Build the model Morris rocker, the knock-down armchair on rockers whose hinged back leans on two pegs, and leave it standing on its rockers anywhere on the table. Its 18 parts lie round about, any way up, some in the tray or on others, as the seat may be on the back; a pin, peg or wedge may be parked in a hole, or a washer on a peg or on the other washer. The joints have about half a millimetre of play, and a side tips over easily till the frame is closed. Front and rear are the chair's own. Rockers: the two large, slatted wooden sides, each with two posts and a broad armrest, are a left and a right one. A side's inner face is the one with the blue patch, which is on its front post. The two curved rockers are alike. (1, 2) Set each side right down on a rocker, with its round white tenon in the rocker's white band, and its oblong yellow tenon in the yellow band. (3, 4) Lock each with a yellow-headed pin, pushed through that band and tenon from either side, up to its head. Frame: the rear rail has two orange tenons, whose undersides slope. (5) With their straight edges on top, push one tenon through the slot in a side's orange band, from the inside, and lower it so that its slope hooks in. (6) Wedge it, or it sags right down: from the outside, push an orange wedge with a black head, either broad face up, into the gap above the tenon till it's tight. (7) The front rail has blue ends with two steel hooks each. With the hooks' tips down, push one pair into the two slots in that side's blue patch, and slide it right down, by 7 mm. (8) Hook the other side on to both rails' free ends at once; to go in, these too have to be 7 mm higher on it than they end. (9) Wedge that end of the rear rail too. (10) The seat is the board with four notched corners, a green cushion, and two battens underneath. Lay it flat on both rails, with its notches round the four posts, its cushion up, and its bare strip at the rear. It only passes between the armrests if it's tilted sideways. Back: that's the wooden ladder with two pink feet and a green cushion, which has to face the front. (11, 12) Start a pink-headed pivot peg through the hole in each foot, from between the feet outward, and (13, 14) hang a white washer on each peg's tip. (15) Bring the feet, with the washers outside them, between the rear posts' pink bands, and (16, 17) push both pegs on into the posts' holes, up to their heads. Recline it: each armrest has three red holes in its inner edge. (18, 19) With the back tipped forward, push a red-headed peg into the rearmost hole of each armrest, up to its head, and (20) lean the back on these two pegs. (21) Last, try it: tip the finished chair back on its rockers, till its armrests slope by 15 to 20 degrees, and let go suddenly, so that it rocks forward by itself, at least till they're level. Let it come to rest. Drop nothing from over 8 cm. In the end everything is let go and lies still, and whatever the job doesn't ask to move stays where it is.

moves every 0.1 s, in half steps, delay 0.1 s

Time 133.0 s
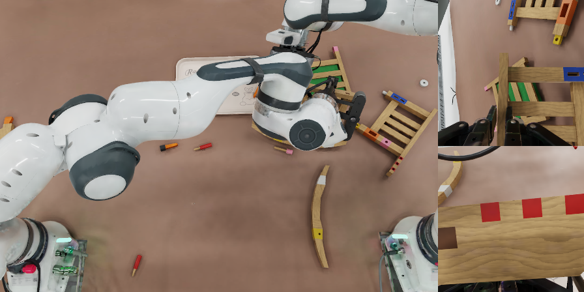C570 R542747374482570430402497521000e622639344 L575722370540564566481576438012e439648304

L464458464530504486490
L460458458530506486490
L456460456532506486490
L452464454532504486490
L446468454534504486490
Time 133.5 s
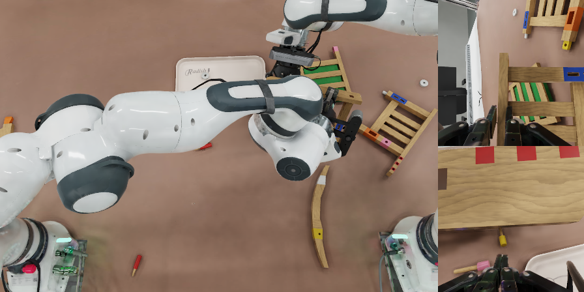C570 R542747374482570430402497521000e622639344 L575716363546546576486588455012e439639297

L446470454534504484490
L444474456534504484490
L444478458532504486490
L446482460532504486490
L448486464530506488490
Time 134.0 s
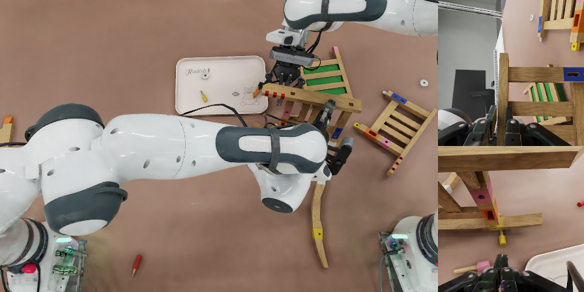C570 R542747374482570430402497521000e622639344 L571713355550524583493597476012e440634288

L450490468526506488490
L456492480518506490490
L456494484514508492490
L458496488514508492490
L460496492510508494490
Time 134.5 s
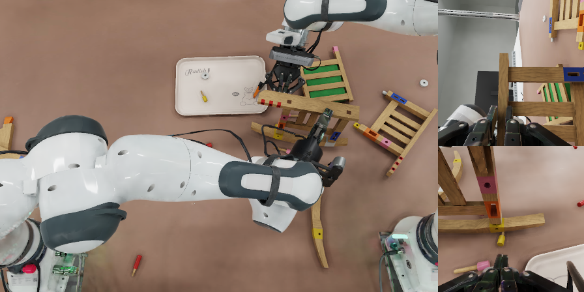C570 R542747374482570430402497521000e622639344 L568712350552510585497599490012e440633283

L462496488510508494490
L464496484510508494490
L466496488510508494490
L468496486510508494490
L468498486510508492490
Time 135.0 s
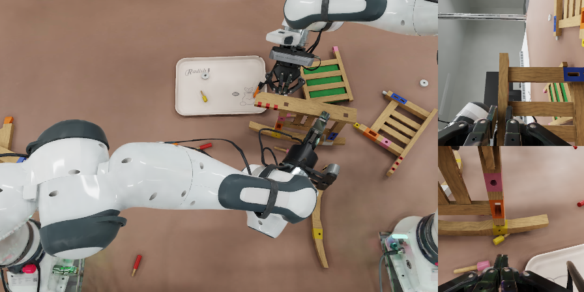C570 R542747374482570430402497521000e622639344 L566712347552503585499600497012e441633281

L472498490508508494490
L474500494504508494490
L478502498502508496490
L480500500500508496490
L480500500500508496490
